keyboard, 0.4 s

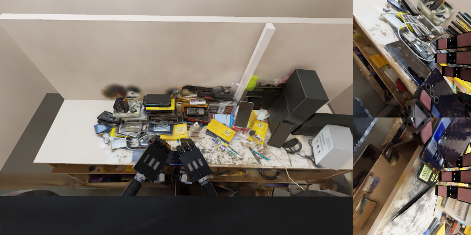R 43 917 317, -87 42 26, 31 6 95, 60, tips -30 89 162, -7 165 189, -20 177 155, -27 192 125. L -97 865 317, 70 68 22, 23 8 -97, 62, tips -28 -96 159, -10 -174 182, -29 -181 147, -28 -199 119. Base. Camera 926, 0 83 55, 100 0 0

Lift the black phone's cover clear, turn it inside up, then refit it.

R> x1 L> a7 r2 x1
